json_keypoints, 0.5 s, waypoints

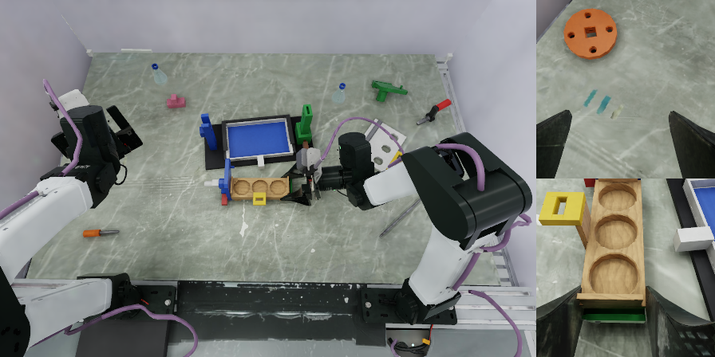R 272 -39 24, -1 97 -25, 100 1 1, 52. L 348 385 112, 71 49 -51, 57 -82 2, 90. Camera 1 -1 720, 39 1 -92, 1 -100 0
{"right": {"points": [273.8, -155.5, 54.0, 236.4, -39.7, 24.0, 308.5, -38.7, 24.5]}, "left": {"points": [262.9, 326.2, 172.6, 379.7, 340.0, 112.8, 316.7, 429.8, 111.1]}}

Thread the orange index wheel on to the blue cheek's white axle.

{"right": {"points": [275.5, -157.5, 54.1, 259.7, -41.3, 24.1, 291.2, -41.2, 24.4]}, "left": {"points": [337.5, 409.2, 136.3, 452.0, 441.5, 79.2, 376.0, 520.8, 77.3]}}
